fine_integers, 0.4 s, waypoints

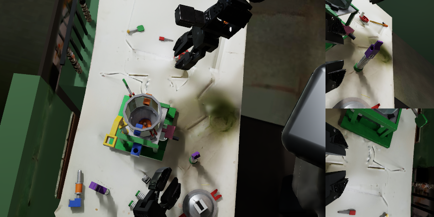R 377 -263 128, 49 25 -84, 32 -94 -10, 29. L 305 87 80, -23 -88 -42, -60 47 -65, 30. Camera 304 198 1105, 8 -29 -96, -97 -26 0
37705,-26257,12799,-28135,-4249,-8064,2885,30520,8730,8015,5835,-22033,12590,3047

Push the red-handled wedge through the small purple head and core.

42488,-33230,9303,-30100,-2853,-4522,2929,30525,8723,8020,5834,-22031,12593,3104
